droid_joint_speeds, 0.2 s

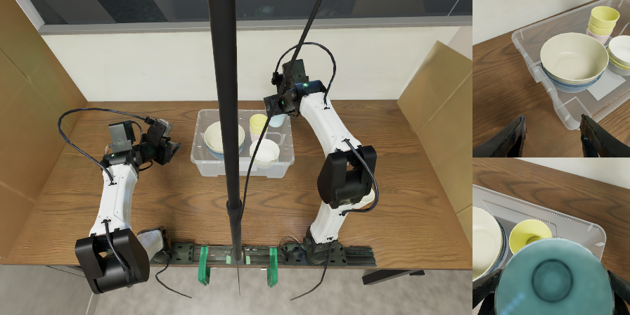R joints 13 99 98 -49 -3 -5, 453 -139 264, 60 20 -78, 31 -95 0, 77. L joints 13 60 49 -32 40 30, 307 220 238, 71 -47 -53, -55 -83 1, 45. Camera -190 -15 882, 56 3 -83, 2 -100 -2

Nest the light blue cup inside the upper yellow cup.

[0.00, 0.02, 0.02, -0.01, 0.00, 0.00, 0.61, -0.01, -0.01, 0.00, 0.00, -0.01, -0.01, 0.51]
